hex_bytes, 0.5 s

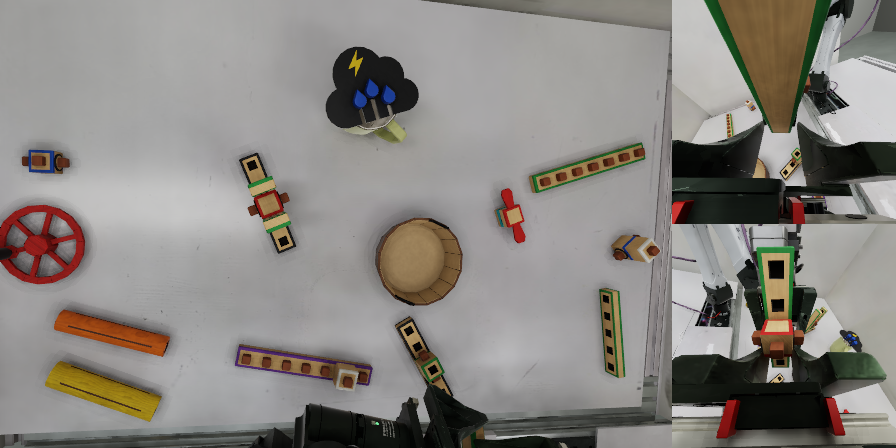R 233 420 -288, -97 7 23, 20 -29 94, 31. L 230 449 -278, 96 -8 -25, -22 29 -93, 50. Camera 702, 16 98 -6, 99 -16 0

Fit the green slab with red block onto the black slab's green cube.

800800800800800800C6C8037FE8028057F67EAC77
